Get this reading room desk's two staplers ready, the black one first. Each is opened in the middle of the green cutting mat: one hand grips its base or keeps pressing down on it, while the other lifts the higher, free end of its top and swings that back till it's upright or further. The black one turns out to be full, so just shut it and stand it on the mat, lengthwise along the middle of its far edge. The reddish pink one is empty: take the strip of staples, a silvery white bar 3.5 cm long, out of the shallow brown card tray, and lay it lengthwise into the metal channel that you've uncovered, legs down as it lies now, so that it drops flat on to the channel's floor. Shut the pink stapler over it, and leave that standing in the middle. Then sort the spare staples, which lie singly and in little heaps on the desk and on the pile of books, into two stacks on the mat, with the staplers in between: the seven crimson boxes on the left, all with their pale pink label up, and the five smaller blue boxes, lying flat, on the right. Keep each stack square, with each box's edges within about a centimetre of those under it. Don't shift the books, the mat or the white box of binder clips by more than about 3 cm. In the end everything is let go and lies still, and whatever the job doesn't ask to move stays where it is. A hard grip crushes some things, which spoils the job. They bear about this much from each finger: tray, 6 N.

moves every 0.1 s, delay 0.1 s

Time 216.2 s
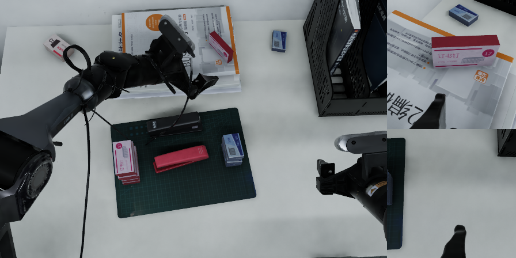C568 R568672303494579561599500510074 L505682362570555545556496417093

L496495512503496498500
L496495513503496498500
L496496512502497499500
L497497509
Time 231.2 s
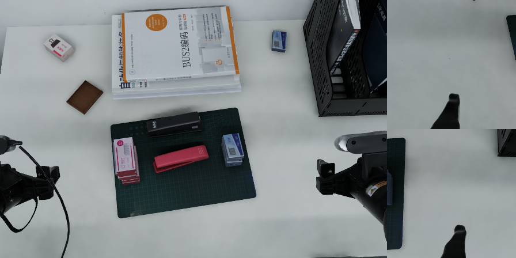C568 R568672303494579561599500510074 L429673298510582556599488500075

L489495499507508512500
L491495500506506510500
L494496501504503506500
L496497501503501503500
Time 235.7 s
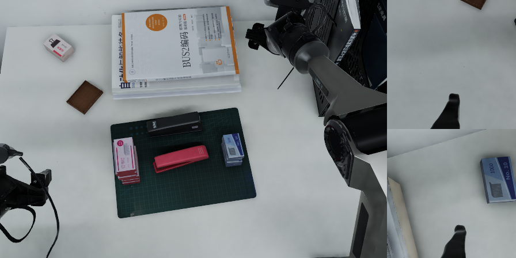C568 R549695381512586549597501474073 L426672298505579561600500492075

R502502508
R502502508
R502502508
R502502508
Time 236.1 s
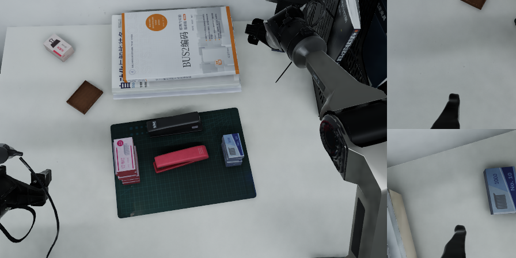C568 R549695385512587549597501474073 L426672298505579561600500492075

R502502505
R502501502
hold
hold
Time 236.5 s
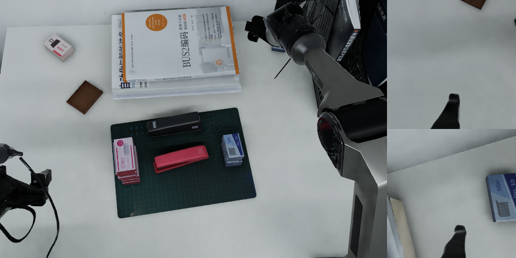C568 R549696387512587548597501474073 L426672298505579561600500492075

hold
hold
hold
hold
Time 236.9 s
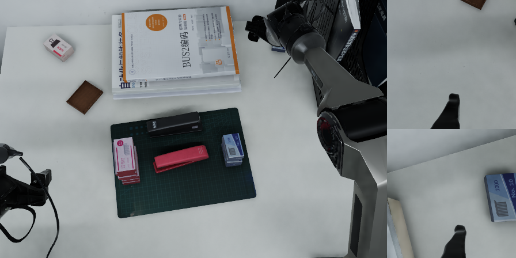C568 R550696387513587548596500474073 L426672298505579561600500492075

hold
hold
R501508504
R503517508
R505524512
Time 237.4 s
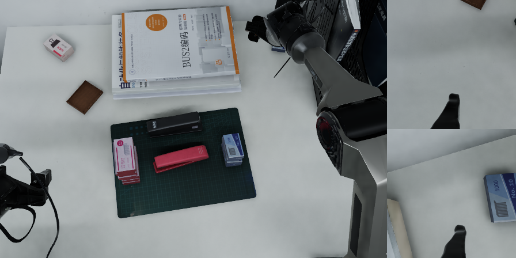C568 R550697387513587547596500473073 L426672298505579561600500492075

R505527515
R504525517
R503522517503499501500
R502517515503499500500
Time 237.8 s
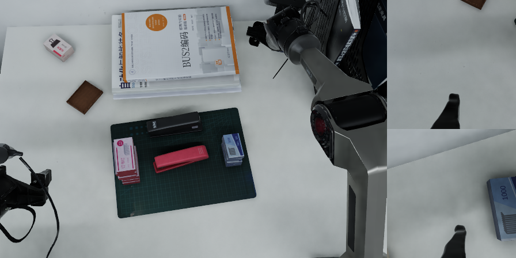C568 R552707390514588545596499473073 L426672298505579561600500492075

R501513513503499500500
R500506510503499500500
R500500507503499500500
R500497505
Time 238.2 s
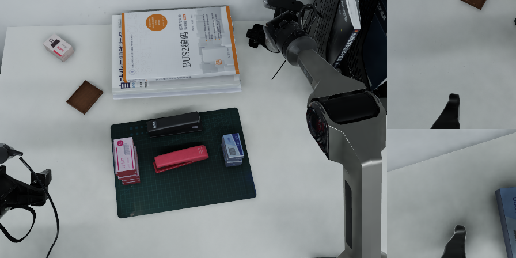C568 R552712393513588546596500473073 L426672298505579561600500492075

R500496505
R500496504502499500494
R500497504502499500494
R500497503502499500489
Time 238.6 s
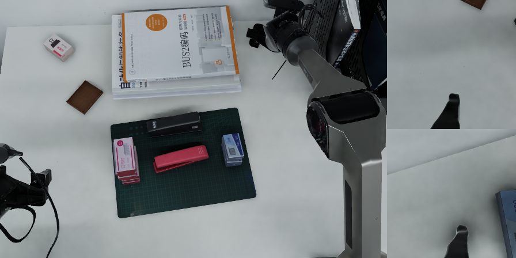C568 R552712393513587547596500473068 L426672298505579561600500492075

R499498502501499500489
R500498501501499500489
R500499500500500500489
R500499500500500500489
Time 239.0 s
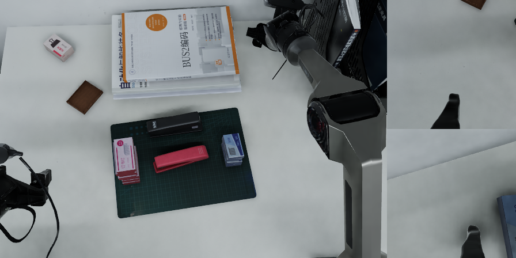C568 R552712394512587548596501474051 L426672298505579561600500492075

R500499499500500500489
R500499500500500500489
R500499500500500500489
R500499500500500500489
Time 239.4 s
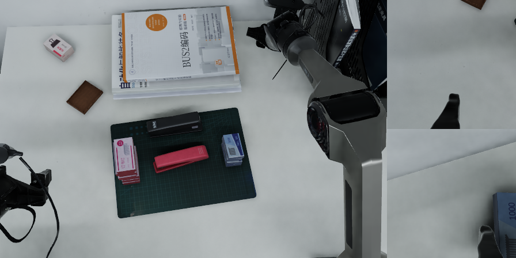C568 R552712394512587548596501474037 L426672298505579561600500492075

R500499500500500500489
R500500499500500500489
R500500499500500500494
R500500500500500500494
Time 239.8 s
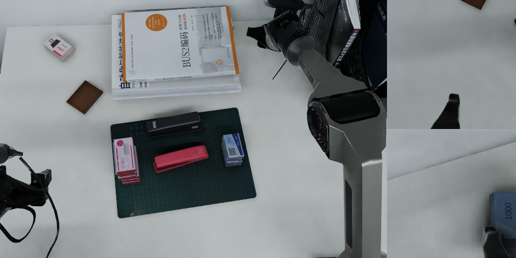C568 R552712394512587548596501474033 L426672298505579561600500492075

R499489499500500500494
R499479498500500500505
R496471489
R491468481499501500500
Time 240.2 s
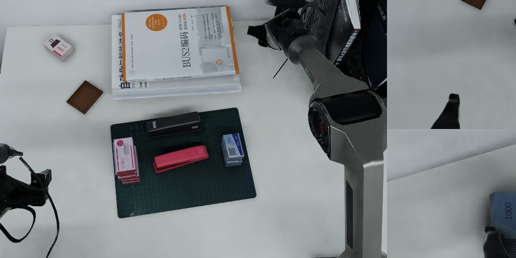C568 R553707394513586549597500474033 L426672298505579561600500492075

R487474473
R484483468
R484489466497501500500
R486490466
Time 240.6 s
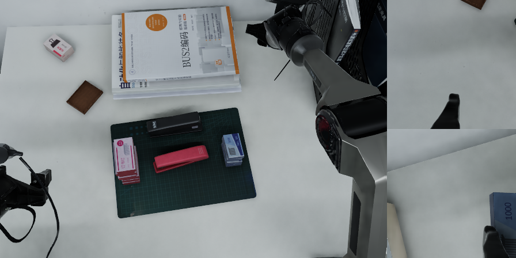C568 R550699386513587548597500474033 L426672298505579561600500492075

R486490466498500500500
R486490466
R485491466
R485491467500499500500
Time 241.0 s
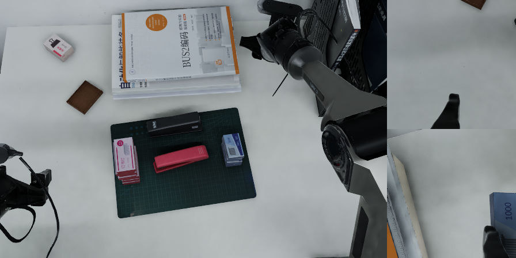C568 R545695373513588546597499474033 L426672298505579561600500492075

R485492467
R485493467501498500500
R484494467
R484495467501498500500
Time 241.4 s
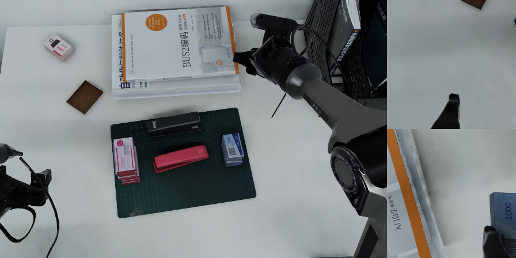C568 R541692362513588547597499476033 L426672298505579561600500492075

R484496467501497500500
R484497467500497501500
R484498467500496501500
R484498467501496501500
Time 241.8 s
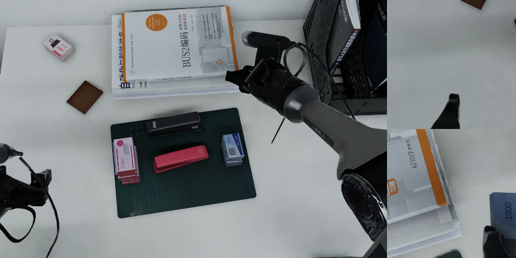C568 R537690352511587547598499480033 L426672298505579561600500492075

R484500466501496500500
R484501466501496500500
R485502467500495501500
R485503467500495501500
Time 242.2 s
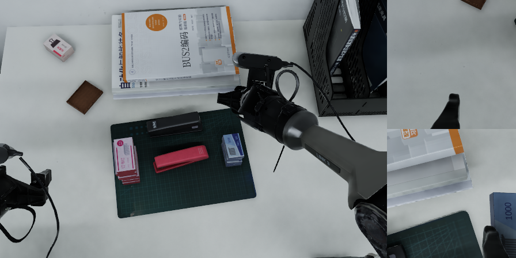C568 R531690339508587549599499486033 L426672298505579561600500492075

R485504467500494501500
R486505469501494500500
R490504477500496500500
R492504481500497500500
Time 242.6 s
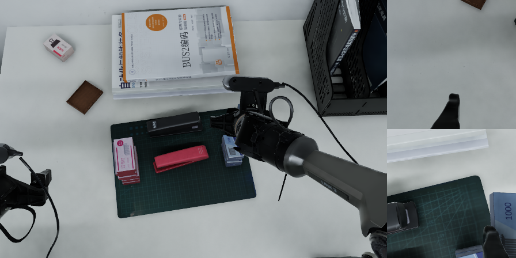C568 R527690330504587549600500492033 L426672298505579561600500492075

R492504483500497500500
R494505484500497500500
R494504486
R496503489500498500500
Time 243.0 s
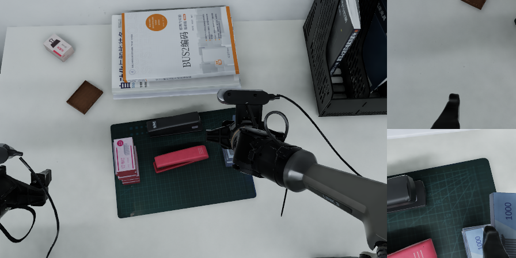C568 R525691325502587550600500496033 L426672298505579561600500492075

R496503490500498500500
R497504490
R497504490499498500500
R497504491
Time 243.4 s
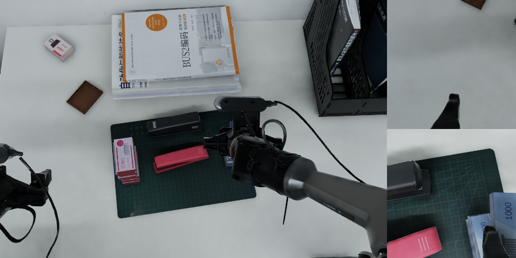C568 R524692322501587550600500498033 L426672298505579561600500492075

R498503493
R499503495
R500503497
R500502497
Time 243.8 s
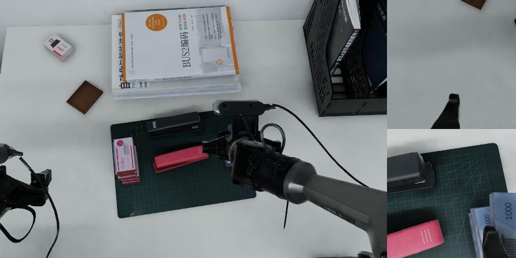C568 R523692321500587550600500500033 L426672298505579561600500492075

R500502497
R500502498
hold
hold
hold
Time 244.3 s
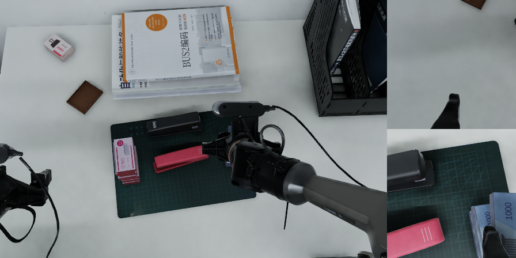C568 R523692320500587550600500499033 L426672298505579561600500492075

R498506499500492499500
R496512498501484499500
R496515499501485499500
R497514501501490500500
R498510502501495500500
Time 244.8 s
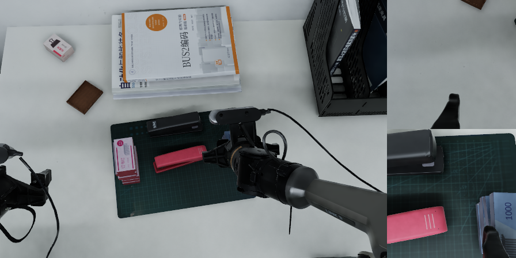C568 R522696319494587550599500512033 L426672298505579561600500492075

R500508502
R501507501
R502506501
R502506501
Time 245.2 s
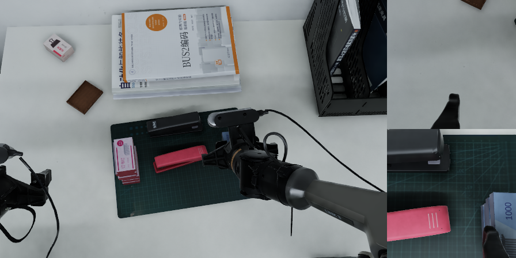C568 R522697319492586550599500515033 L426672298505579561600500492075

R502505501
R502505501
R502505501
R502505501499500499540
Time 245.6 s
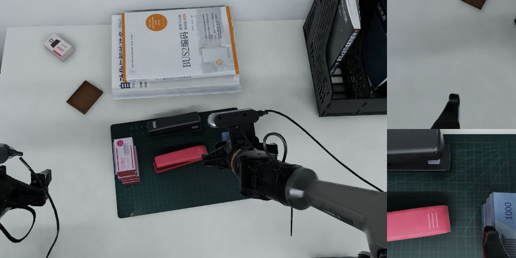C568 R522698319492586550599500515033 L426672298505579561600500492075

R501503501499500499540
R501502500500500499528
R500501500500500500508
hold
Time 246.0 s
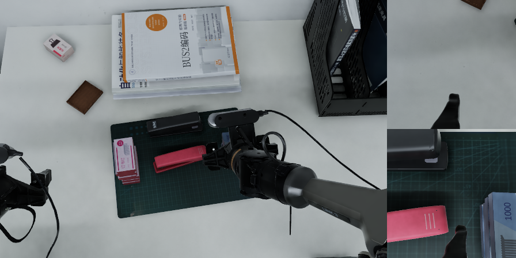C568 R522698320493586550599500515073 L426672298505579561600500492075

hold
hold
R501491494
R502481489
R509472485499500499500
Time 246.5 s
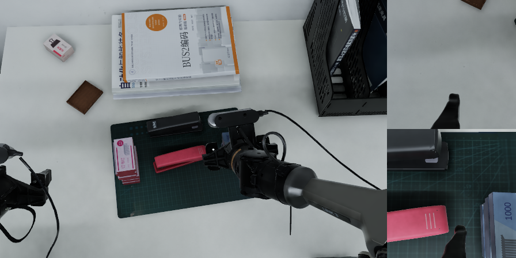C568 R522698319492586550599500515073 L426672298505579561600500492075

R517468484
R526473487
R531479491498500499500
R536484492
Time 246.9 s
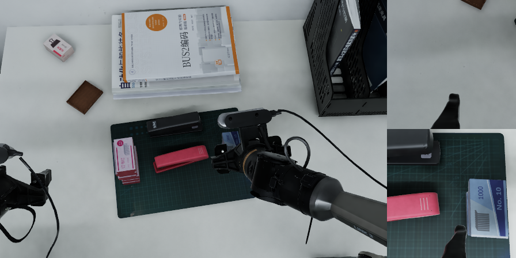C568 R528688315492587549599500515073 L426672298505579561600500492075

R537485492
R536486491
R535486490
R533486488
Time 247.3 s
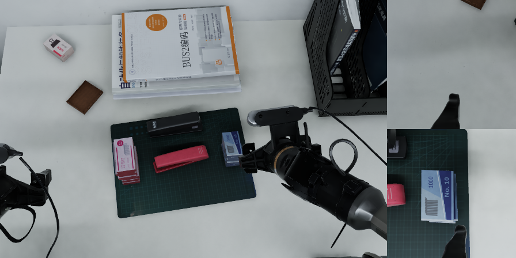C568 R539684314494587548599499515073 L426672298505579561600500492075

R533486487500500501500
R532486486501500502500
R532486485502500502500
R530486484504500502500
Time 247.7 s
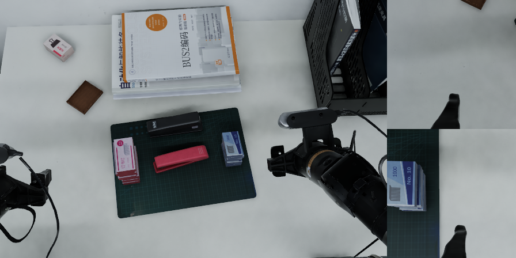C568 R553679310493587549599500513073 L426672298505579561600500492075

R527487485505500502500
R519491488504500501500
R514492490504500501500
R513492491504500501500
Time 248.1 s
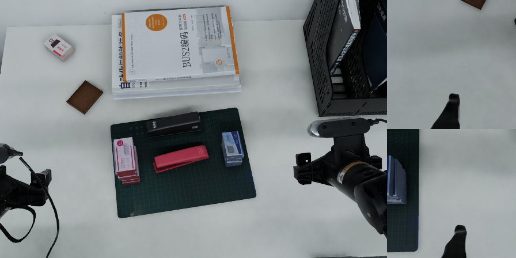C568 R561676307493584553599501512073 L426672298505579561600500492075

R512492492504500500500
R509493492504500500500
R507493494504500500500
R506494494503500501500
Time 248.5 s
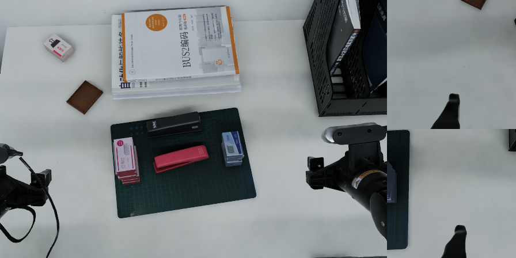C568 R565675305494582556599500511073 L426672298505579561600500492075

R505494495503500501500
R504494495503500500500
R504494495504500500500
R503495496503500500500
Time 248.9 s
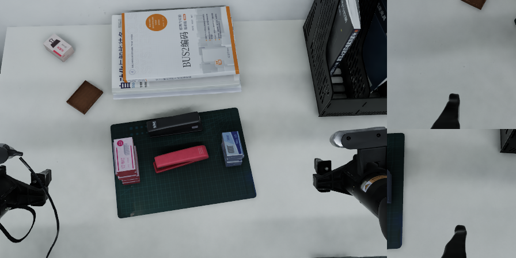C568 R567673304495581559600500510073 L426672298505579561600500492075

R500497497
R498497498
R498498499
R498498499
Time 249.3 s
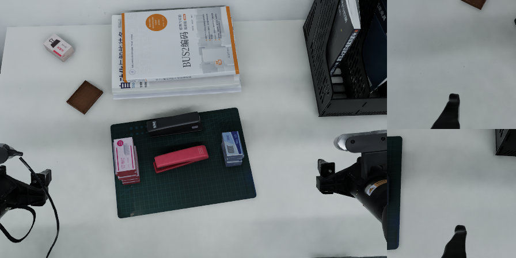C568 R568673303495579561600499510073 L426672298505579561600500492075

R498497499
R498498499
R499499499
hold
hold
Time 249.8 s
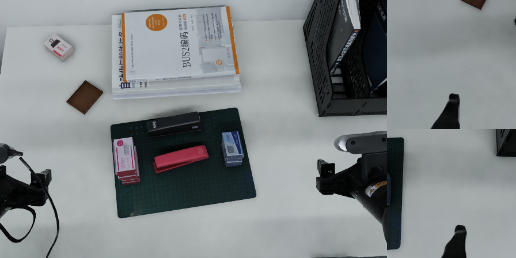C568 R568672303494579561599499510073 L426672298505579561600500492075

hold
hold
hold
hold
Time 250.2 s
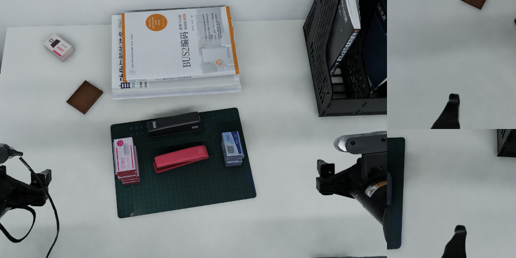C568 R568672303494579561599499510073 L426672298505579561600500492075

hold
hold
hold
hold
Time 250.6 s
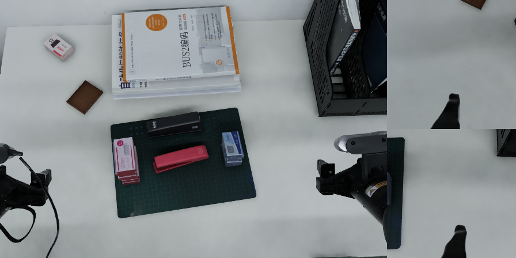C568 R568672303494579561599499510073 L426672298505579561600500492075

hold
hold
hold
hold
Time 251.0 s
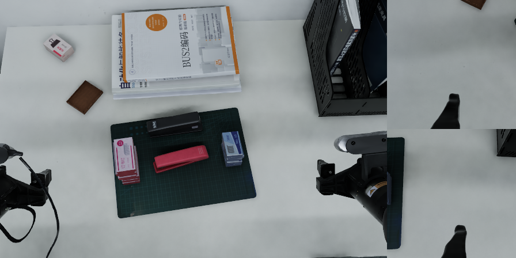C568 R568672303494579561599499510073 L426672298505579561600500492075

done
